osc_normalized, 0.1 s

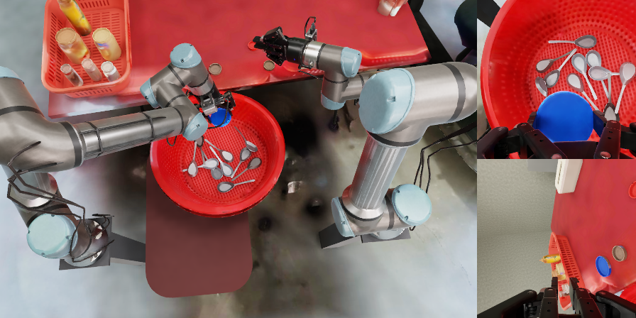R 551 -124 258, 53 81 -27, -24 -16 -96, 18. L 387 18 82, -14 -26 -96, -18 96 -23, 74. Camera -151 -7 1116, 34 -2 -94, -9 -100 -1

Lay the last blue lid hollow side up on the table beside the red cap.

[-0.132, 0.068, 0.025, 0.026, -0.123, 0.071, 0.56, -0.024, -0.006, 0.109, -0.169, 0.114, 0.107, 0.25]
